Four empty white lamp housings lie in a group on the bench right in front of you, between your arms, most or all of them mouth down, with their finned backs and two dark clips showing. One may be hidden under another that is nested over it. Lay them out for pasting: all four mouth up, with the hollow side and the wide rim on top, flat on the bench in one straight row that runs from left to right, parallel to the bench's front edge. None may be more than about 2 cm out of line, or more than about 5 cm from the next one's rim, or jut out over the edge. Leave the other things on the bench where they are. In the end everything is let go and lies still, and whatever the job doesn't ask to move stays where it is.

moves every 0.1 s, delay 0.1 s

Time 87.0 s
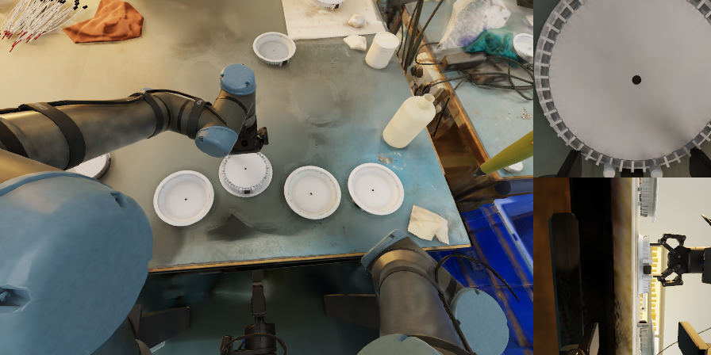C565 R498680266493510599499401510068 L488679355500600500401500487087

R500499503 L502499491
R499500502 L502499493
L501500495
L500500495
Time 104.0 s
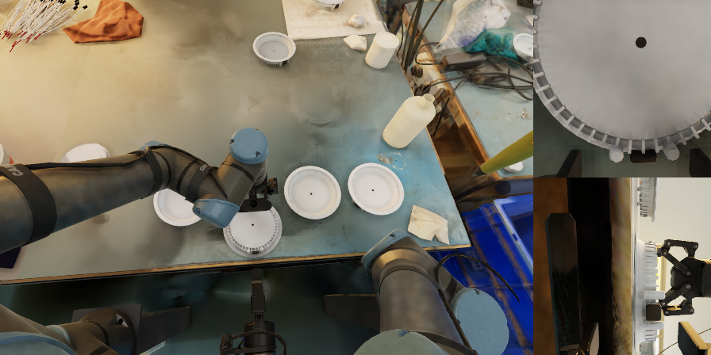C565 R498680267493510599499401510068 L494683317500600500400500492087

L501497484
L502497484
L501497483
L502497484
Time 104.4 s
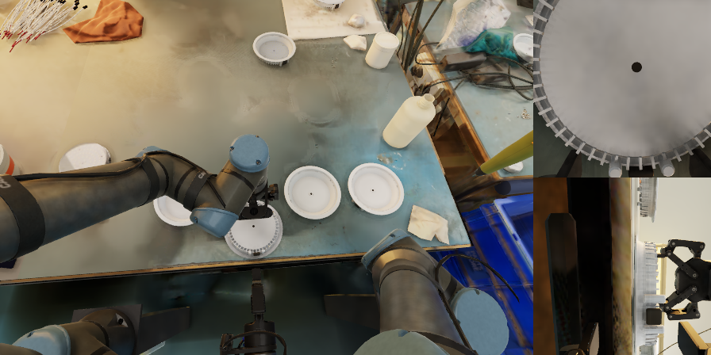C565 R498680267493510599499401510068 L495681312500600500400500492087

L501497484
L501498484
L501498483
L501498483
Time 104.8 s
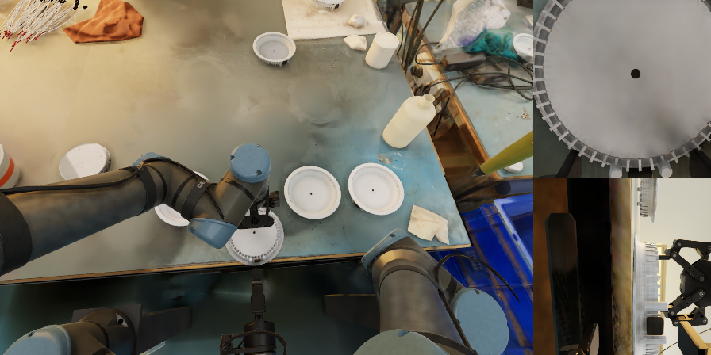C565 R498680267493510599499401510068 L495680306500600500400500492087

L501497484
L501497484
L501497484
L501498484
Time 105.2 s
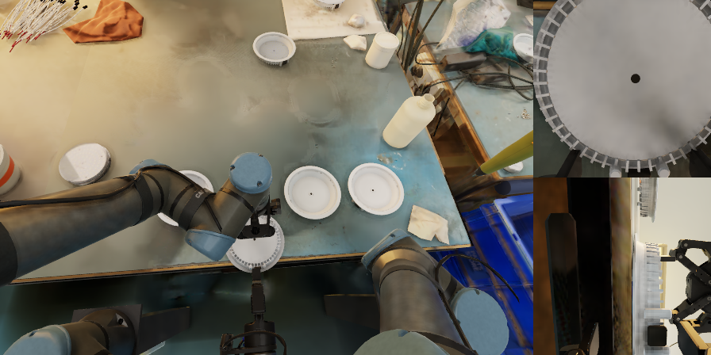C565 R498680267493510599499401510068 L496679301500600500400500492087

L501498485
L501499489
L500499490
L500499490
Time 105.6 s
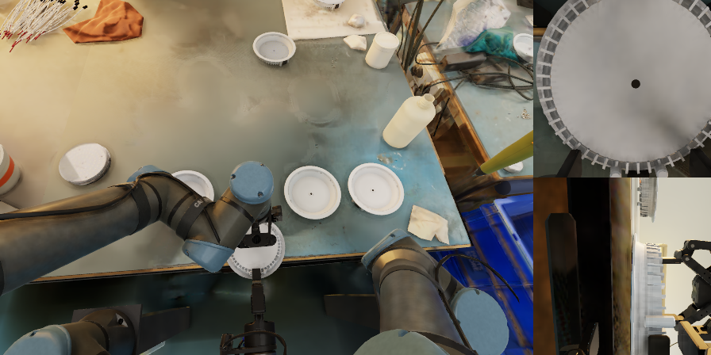C565 R498680267493510599499401510068 L496678296500600500400500492087

L500498489
L500496495
L500495500
L500494502
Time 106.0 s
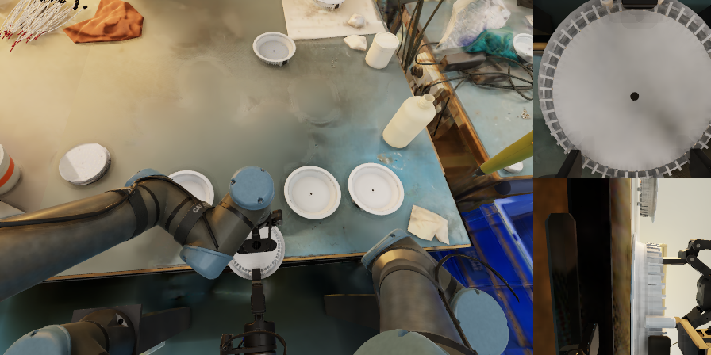C565 R498680267493510599499401510068 L496677294500600500400500492087

L500494503
L500495502
R500497500 L500493503
R500494500 L500489503
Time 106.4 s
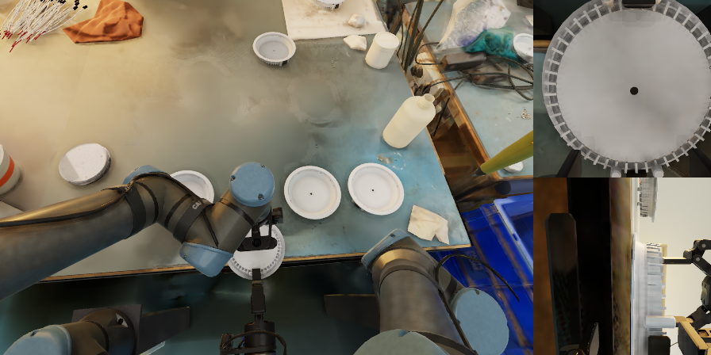C565 R498680267493510599499401510068 L496675295500600500400500492087

R500491500 L499486503
R501491500 L499486502
R501494500 L500492501
R500498500 L500496501
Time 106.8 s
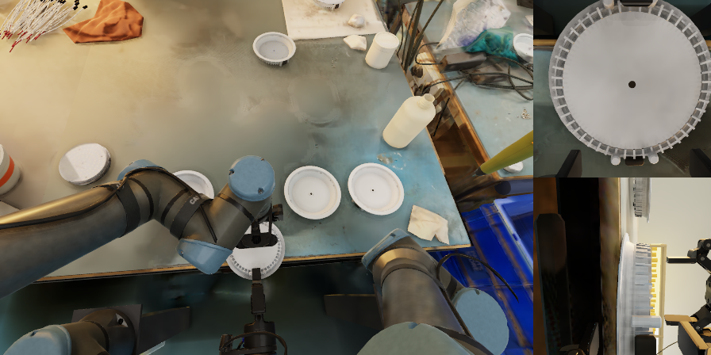C565 R498677267493510599499401510068 L496671295500600500400500492087

L500500500
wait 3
R500500502
R501500506
R501500508
R501500506
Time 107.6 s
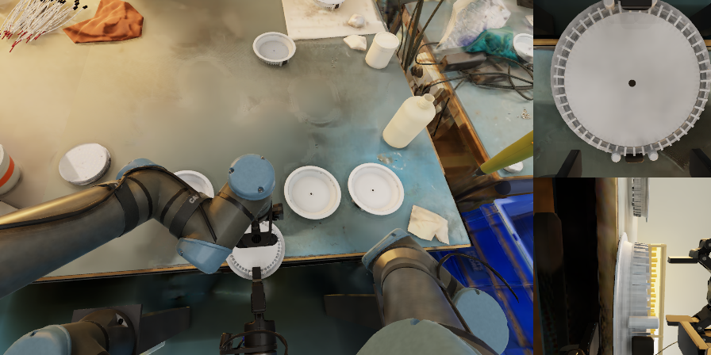C565 R498677268493510599499400510068 L496670295500600500400500492087

R500499502
hold
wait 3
L502498507
L508491527
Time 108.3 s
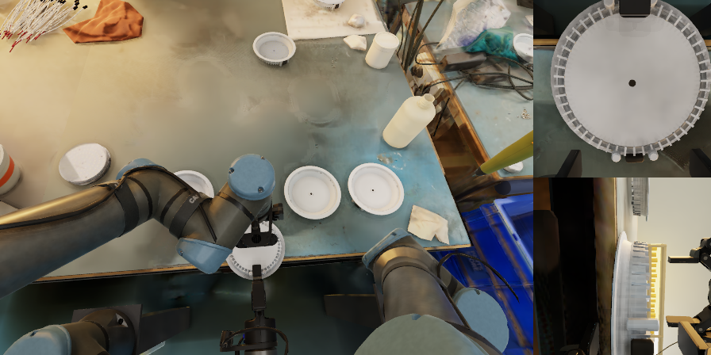C565 R498677269493510599499401510068 L496670296500600500400500492087

L514482554
L518475578
L516472592
L513471599
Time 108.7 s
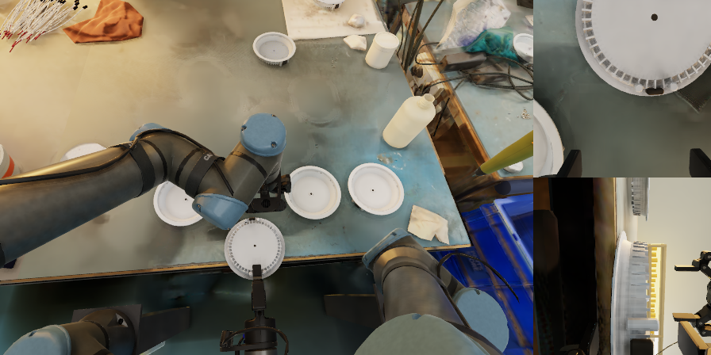C565 R498677269493510599499401510068 L501663316500600500400500492087

L507472596
L502476586
L498481568
L497489544
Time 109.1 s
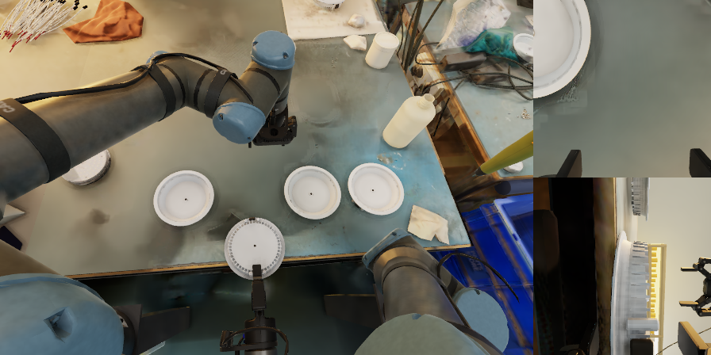C565 R498677269493510599499401510068 L504653350500600500400500492087

L498495519
L499500504
hold
hold
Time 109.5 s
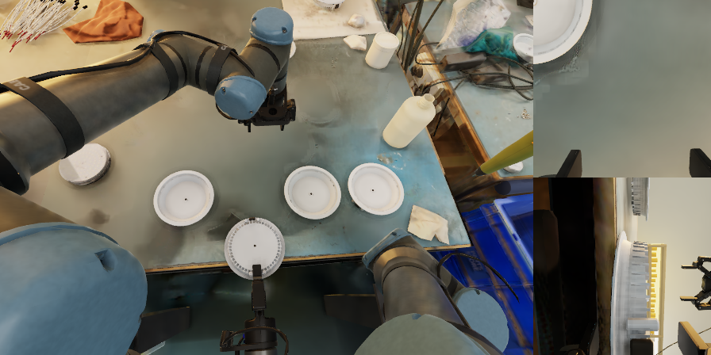C565 R498677269493510599499401510068 L504651358500600500400500492087

hold
R500500500500500500460
R500499500500500500460
R500498500500500500460
R500498500500500500460
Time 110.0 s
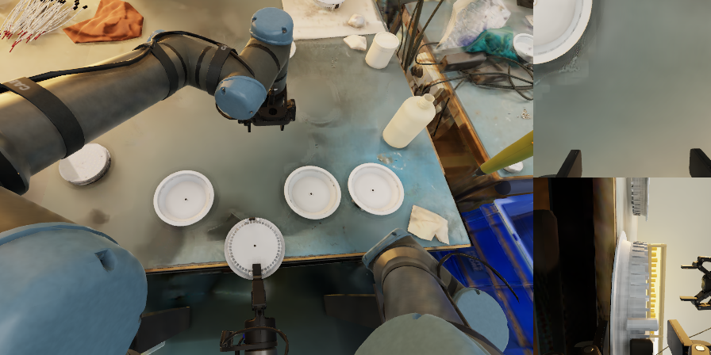C565 R498677269493510599499401510045 L504651358500600500400500492087

R500493500500500500463
R500488500500500500466
R500484501498500500466
R500485503496500500466
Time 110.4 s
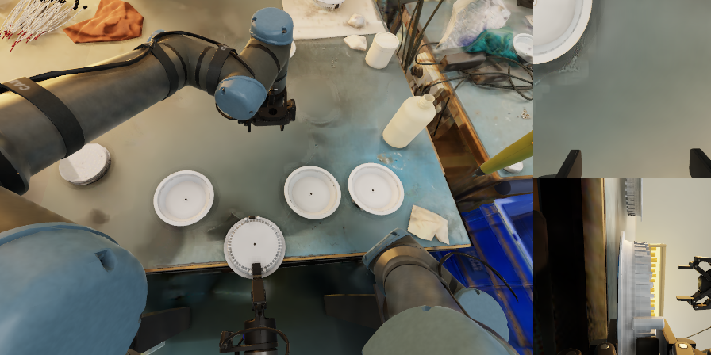C565 R498674269493510599499401510034 L504651358500600500400500492087

R499486504493501505490
R499486505493502511490
R499486505492503516490
R499486506493504518490
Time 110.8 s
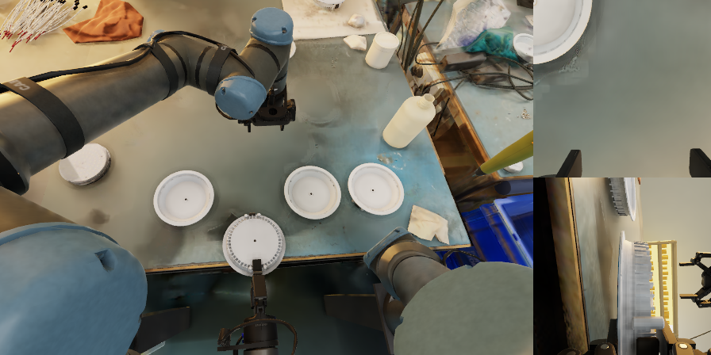C565 R498668270493517598508402518034 L504651358500600500400500492087

R499487506492504518490
R499487507493504517490
R499487507493504516490
R498487507493505516490
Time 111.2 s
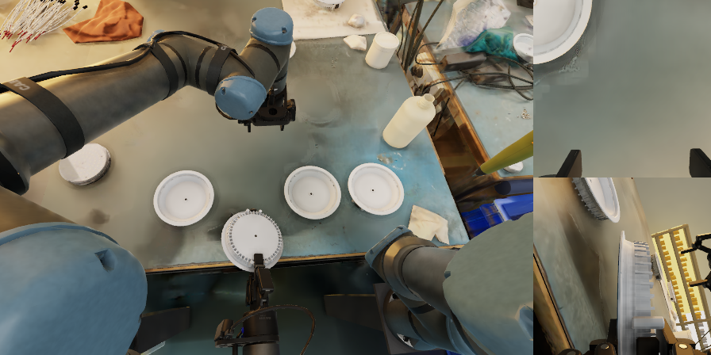C565 R498663273493525597530408526034 L504651358500600500400500492087

R499488507492505517490
R499488508492505518490
R499488508492506519490
R498488508493507519490
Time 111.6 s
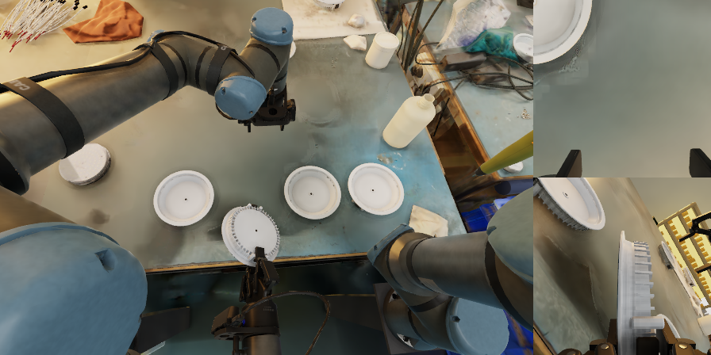C565 R498659276493533594551420531034 L504651358500600500400500492087

R498489508493508519490
R499489509492508519490
R499489509492509520490
R499489509492509520490
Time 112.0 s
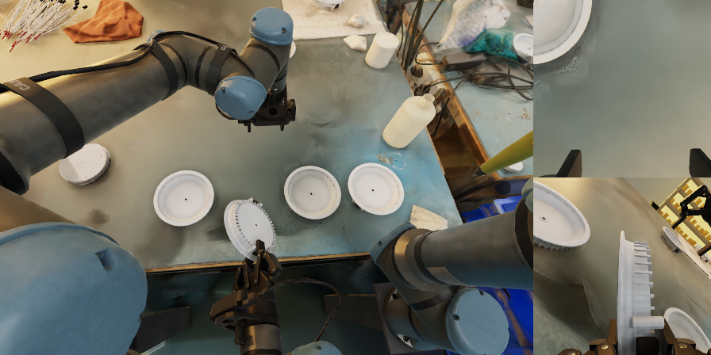C565 R497654279493540592572438532034 L504651358500600500400500492087

R499490508493510519490
R498490509492510519490
R499494505493517532490
R499497502494524546490
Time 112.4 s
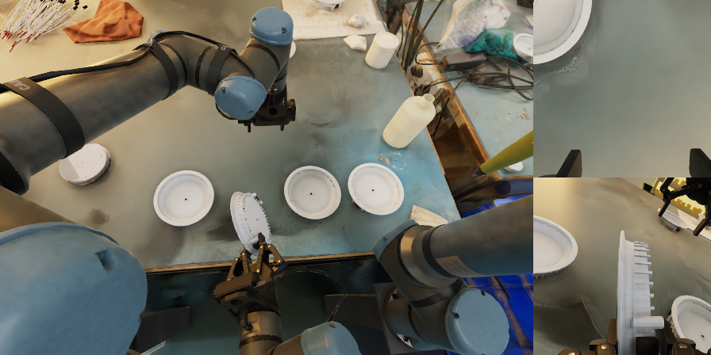C565 R497651282494546588589462526034 L504651358500600500400500492087

R500501499496529555490
R499500500496529555490
R499500499496529555490
R500500499495529555490
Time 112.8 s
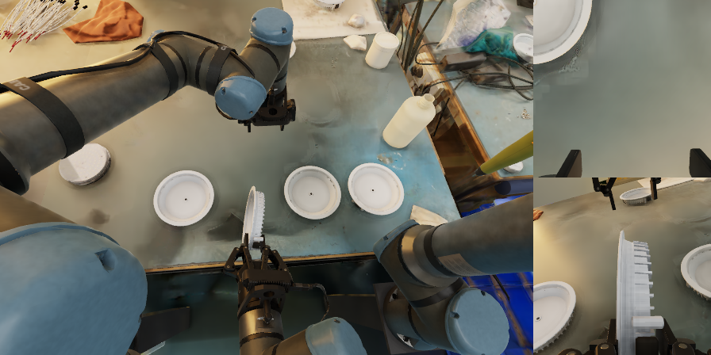C565 R497650282494547588596528492034 L504651358500600500400500492087

R500500499496529555490
R500500500496529554490
R499500500496529554490
R499500499495529555490
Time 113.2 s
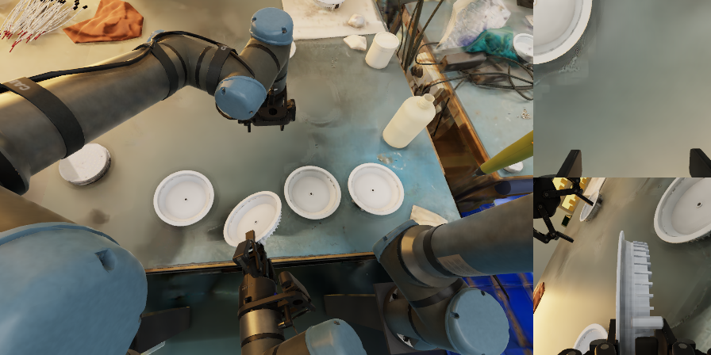C565 R497650283494547588546580461034 L504651358500600500400500492087

R499501499497518535490
R499500499499507514490
hold
hold
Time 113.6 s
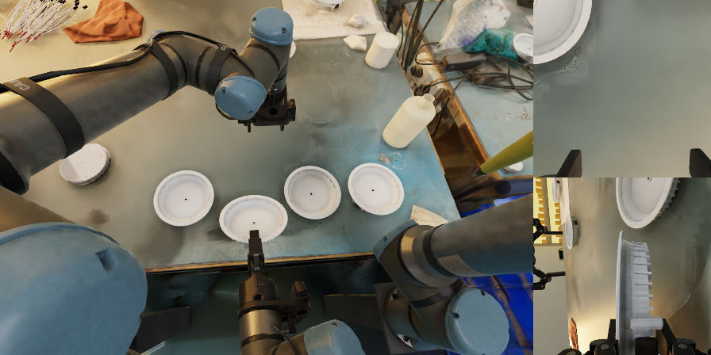C565 R497650283494547588504588453034 L504651358500600500400500492087

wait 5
R497504507500502500490
R491512525500508500490
R485523550500514500490
R485532570500518500490
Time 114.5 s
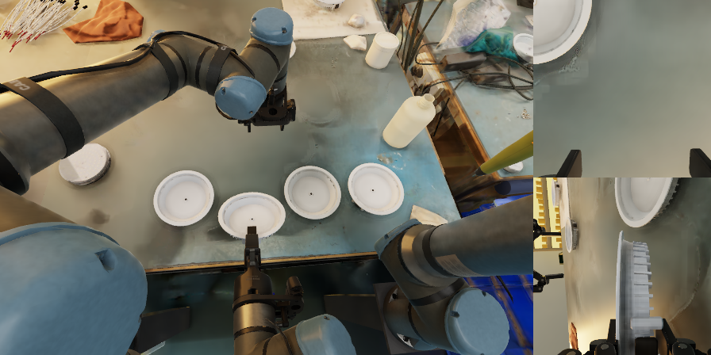C565 R495653288499547588501588453034 L504651358500600500400500492087

R491534573500517500490
R497526555500512500490
R500513527500506500490
R500503507
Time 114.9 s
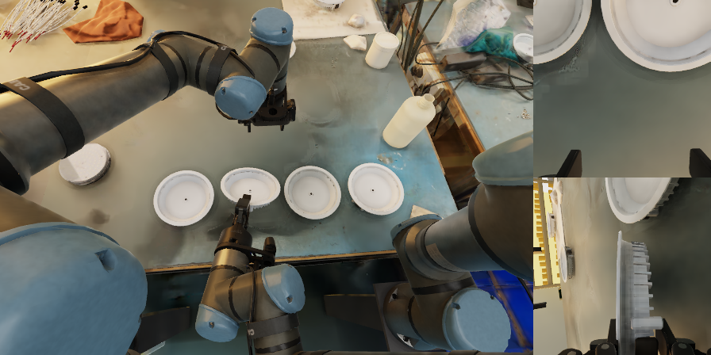C565 R492663310515547587492588454033 L504651358500600500400500492087

hold
hold
hold
hold
R501506499500500500514
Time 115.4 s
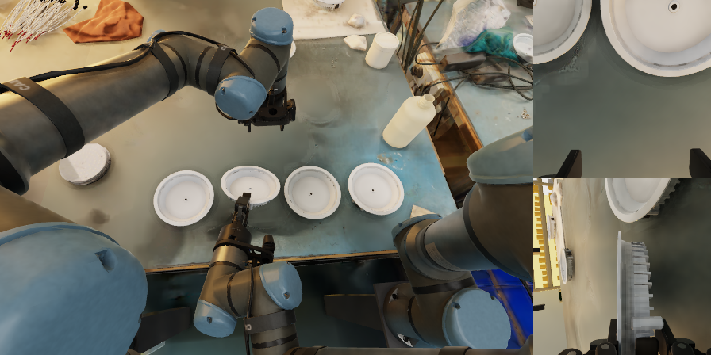C565 R492664311516547587492588454033 L504651358500600500400500492087

R500512498500500500513
R500516497500500500513
R500516495500500500509
R500515493
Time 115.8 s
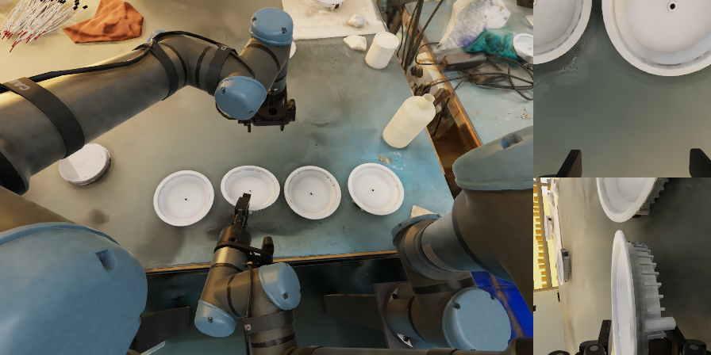C565 R491667310516547587492588454046 L504651358500600500400500492087

R499515492
R499511489
R498506486
R497502484
